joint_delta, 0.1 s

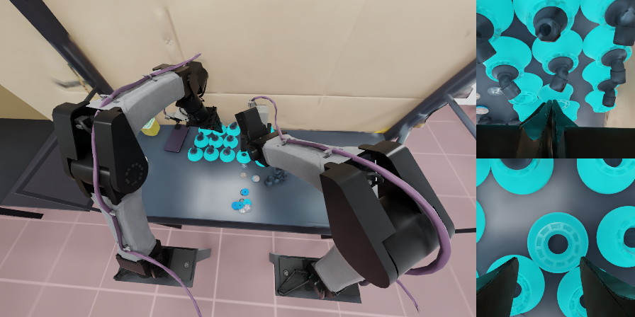R joints 31 108 63 -5 21 22, 409 -42 51, 71 1 -71, 2 -100 0, 51. L joints -10 122 104 -62 8 -90, 432 93 96, 13 -16 -98, 97 -17 16, 0. Camera 66 -19 587, 46 6 -89, 7 -100 -3

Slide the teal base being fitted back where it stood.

R490501517499500489501
